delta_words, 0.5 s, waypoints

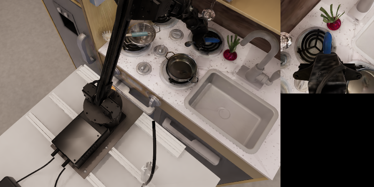R 204 615 481, 50 86 5, 2 4 -100, 16. Camera 660, 0 91 42, 100 0 0

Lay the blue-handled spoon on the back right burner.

R right 16 down 13 away 30 tipaway 2 ccw 12 close 16
